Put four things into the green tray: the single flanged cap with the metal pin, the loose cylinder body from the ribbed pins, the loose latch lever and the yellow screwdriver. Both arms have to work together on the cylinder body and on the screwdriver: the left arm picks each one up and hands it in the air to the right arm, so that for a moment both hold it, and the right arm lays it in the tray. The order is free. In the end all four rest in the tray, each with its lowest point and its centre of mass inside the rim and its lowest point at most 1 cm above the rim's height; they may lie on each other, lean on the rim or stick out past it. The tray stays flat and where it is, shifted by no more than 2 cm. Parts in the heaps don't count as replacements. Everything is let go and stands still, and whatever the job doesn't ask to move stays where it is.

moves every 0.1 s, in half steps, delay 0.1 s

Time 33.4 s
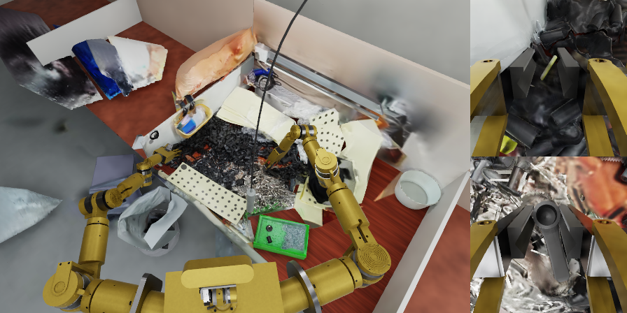C557 R535830446475597508579515559026e581728376 L406831488525562574588518455023e372739359

L502522498
L500516498
L500506498
L500504498
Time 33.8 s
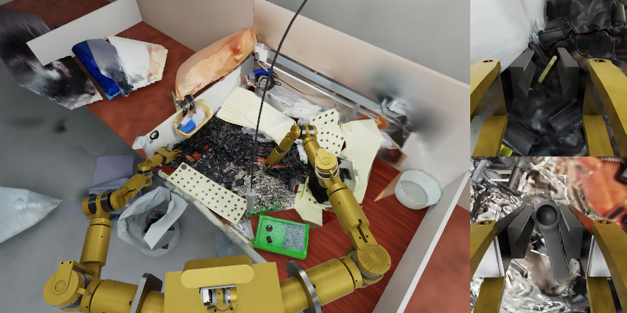C557 R535830446475597508579515559026e581728376 L407832489525562575588518456023e374742358

L498504498
L498504498
L500500500500500500500
L500500500500500500500
L498508496
L500506496
L500502500498498498500
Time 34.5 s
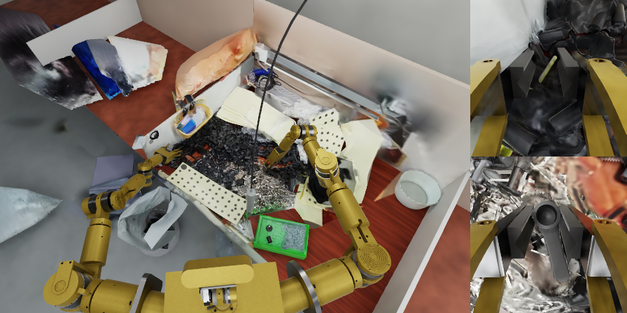C557 R535830446475597508579515559026e581728376 L407832489525562575588518456023e374741358

L498504498497494494500
L500500500500500500500
L500500500500500500500
hold
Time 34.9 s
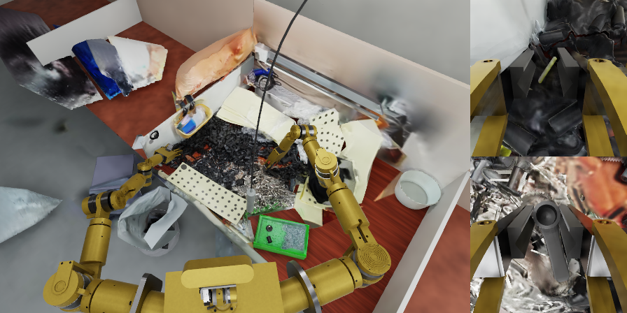C557 R535830446475597508579515559026e581728376 L407832489525562575589517457023e375741358

hold
hold
hold
L500500500500500500495
L500500500500500500495
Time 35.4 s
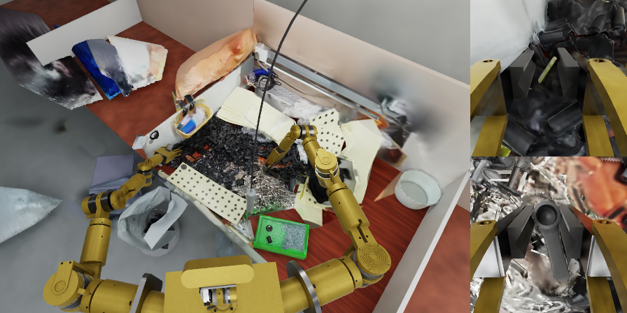C557 R535830446475597508579515559026e581728376 L407832489525562575589516457022e375741358

hold
hold
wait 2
L500502496
L498504494498500502500
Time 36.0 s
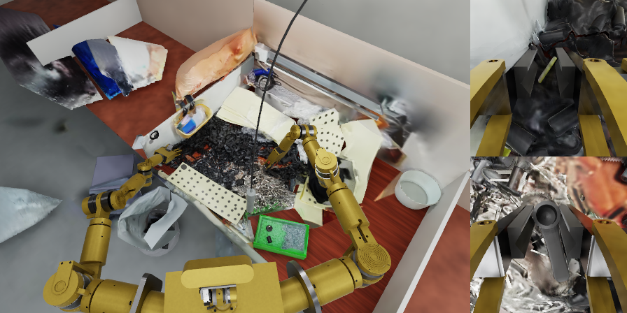C557 R535830446475597508579515559026e581728376 L407831489524562575589517457018e374741358

L498506494496496496500
L498506496497496494500
L496506496497496492495
L496504498497498492495
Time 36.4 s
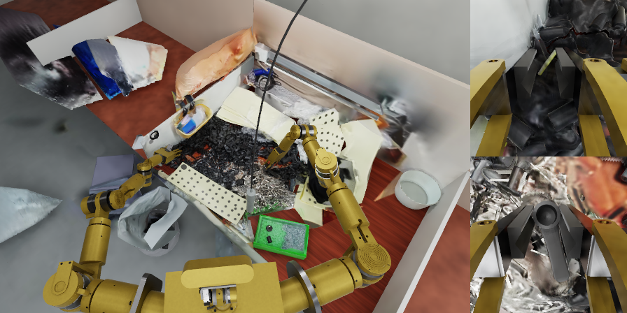C557 R535830446475597508579515559026e581728376 L406832488525563574591512460018e374740359

L498504500497496492493
L496504502498498496500
hold
hold
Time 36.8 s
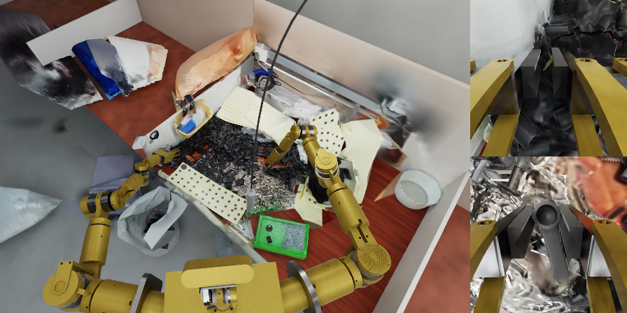C557 R535830446475597508579515559026e581728376 L405833488527562573592505462010e374742358

hold
hold
L502500500503508508500
L504500500505514514500
L504500500505516514500
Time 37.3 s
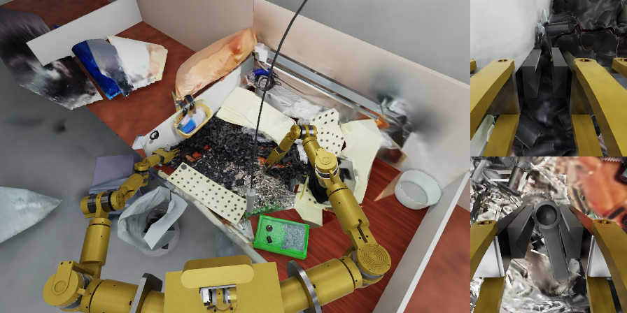C557 R535830446475597508579515559026e581728376 L405833488527563573590510458010e374742358

L504498500507518517500
L500500500505512512500
L498502500502504504500
hold
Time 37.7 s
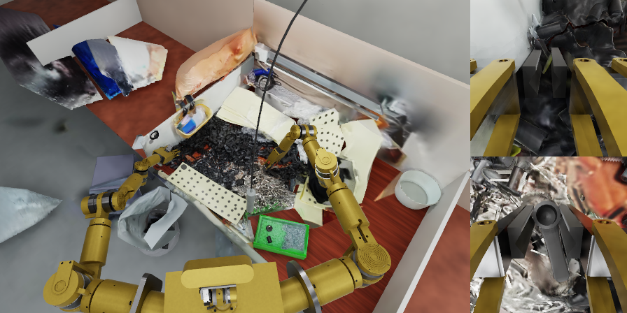C557 R535830446475597508579515559026e581728376 L406833489528563573584520450010e374743358

hold
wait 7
L500502500
hold
hold
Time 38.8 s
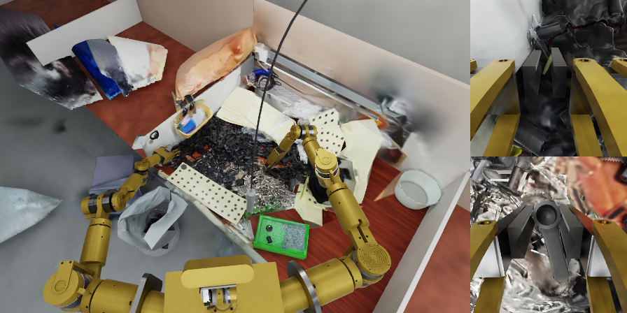C557 R535830446475597508579515559025e581728376 L407833489528562573584520450009e374743358

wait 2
L500498500
L500496500
hold
L500496500
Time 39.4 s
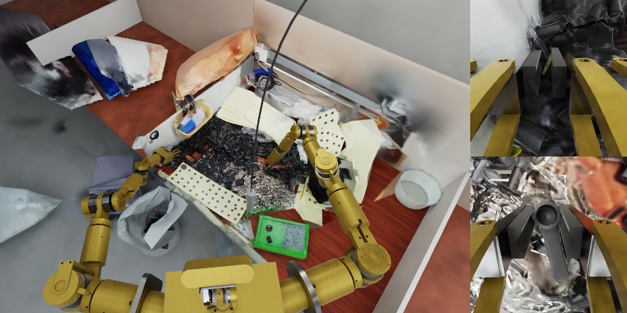C557 R535830446475597508579515559025e581728376 L407833488528563573584520450009e374743358

hold
hold
hold
hold
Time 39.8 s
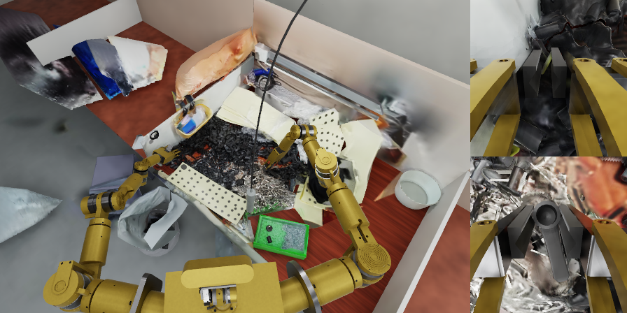C557 R535830446475597508579515559025e581728376 L407833488528563573584520450009e374743358

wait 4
L500498500503508508500
L502498500507516517500
L500498500507516517500
L500498500507516517500
L500498500507516515500
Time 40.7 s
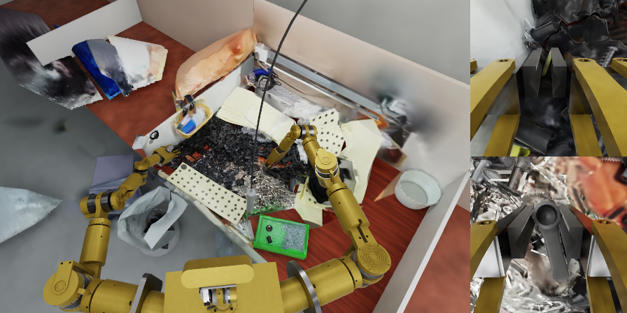C557 R535830446475597508579515559025e581728376 L407832488529563572574533441009e373743358

L500500500507516515500
L498502500503508508500
hold
hold
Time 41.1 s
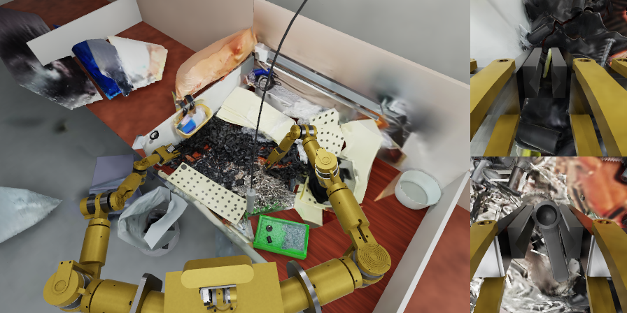C557 R535830446475597508579515559025e581728376 L408832488530563572567540437009e373743358

hold
L498500498500500500491
L498502498500500500491
hold
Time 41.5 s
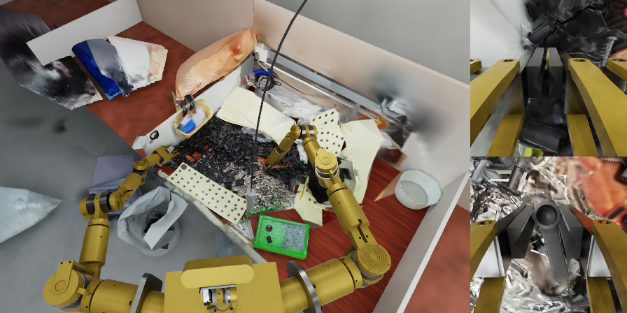C557 R535830446475597508579515559025e581728376 L407832488530562572566541437005e372743358

hold
hold
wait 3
L500500500500500500514
L498500500500500500507
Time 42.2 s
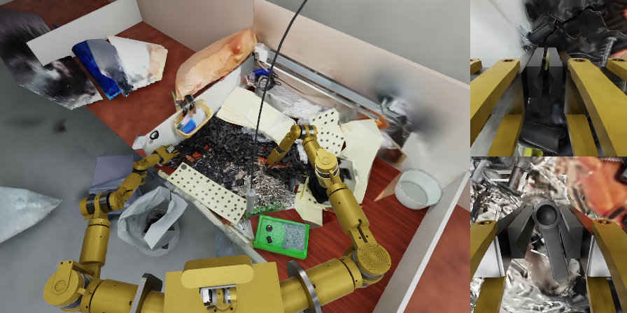C557 R535830446475597508579515559025e581728376 L407832488530562572567540437006e372743358

hold
hold
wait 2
L500502500493488487500
L500502500488476475500
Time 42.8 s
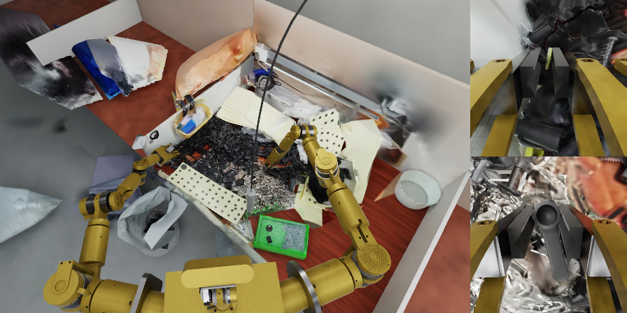C557 R535830446475597508579515559025e581728376 L407832488530563572569537438012e372743358

L500502502490476477500
L498504502490478475500
L500504502495490488500
hold
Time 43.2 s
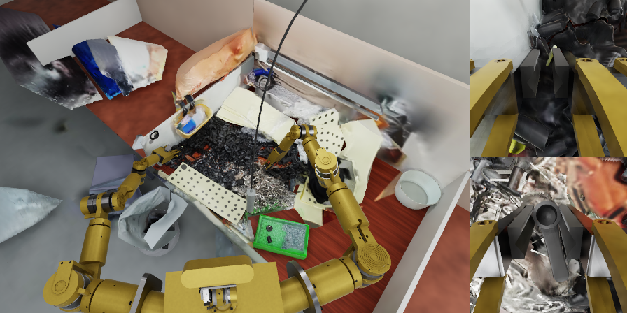C557 R535830446475597508579515559025e581728376 L406833488530563572584519449012e374744358

L500502500500500500489
L500500500500500500489
L500500500500500500495
L498504498500500500495
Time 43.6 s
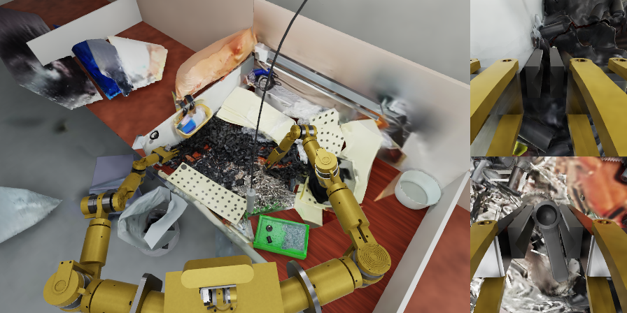C557 R535830446475597508579515559025e581728376 L406832489530563572584519449006e374744358

L500504498500500500495
L502500500
hold
hold
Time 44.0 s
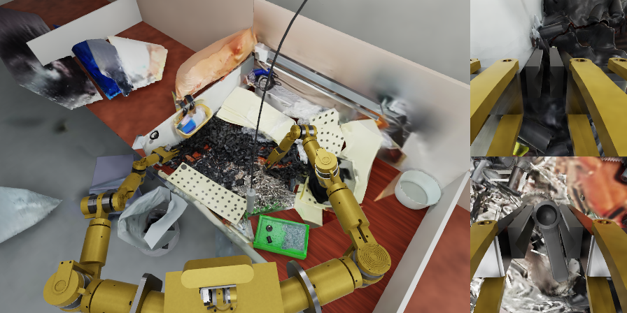C557 R535830446475597508579515559025e581728376 L406832489530563572584519449006e374744358

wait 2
R500494498 L502492500
R502488496 L502486500
R502474494 L502482500
R505464492 L500482500
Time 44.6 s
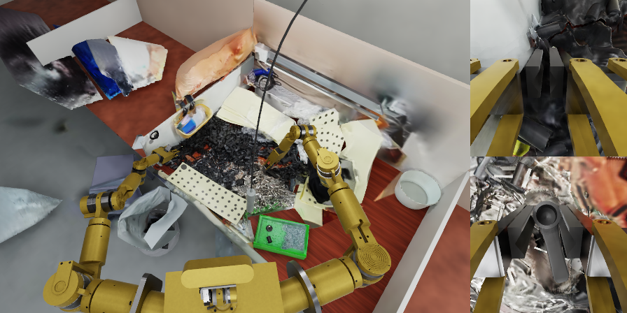C557 R535829444476597507579515559025e584727376 L406832488530563572584519449006e373742358

R507450487500504498490 L502480500
R510440479498508498490 L502478502
R514440447496514496490 L502474502
R519446417497522494490 L502472502
